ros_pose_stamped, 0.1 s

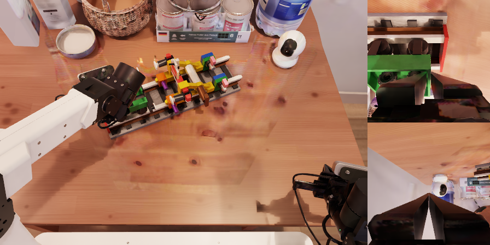R 212 -335 149, 80 -13 -58, 16 99 0, 0. L 378 172 103, 47 24 -85, -43 90 2, 5. Camera 3 -4 784, 45 -2 -90, 2 -100 3
right_pose: {position: {x: 0.2123, y: -0.3346, z: 0.1488}, orientation: {x: 0.074, y: 0.886, z: -0.036, w: 0.457}}
right_gripper: {position: 0.0000}
left_pose: {position: {x: 0.3778, y: 0.1722, z: 0.1027}, orientation: {x: -0.209, y: 0.939, z: 0.067, w: 0.266}}
left_gripper: {position: 0.0054}

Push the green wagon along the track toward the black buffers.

right_pose: {position: {x: 0.2122, y: -0.3348, z: 0.1489}, orientation: {x: 0.075, y: 0.885, z: -0.037, w: 0.457}}
left_pose: {position: {x: 0.3860, y: 0.1540, z: 0.1028}, orientation: {x: -0.210, y: 0.939, z: 0.066, w: 0.264}}
left_gripper: {position: 0.0049}
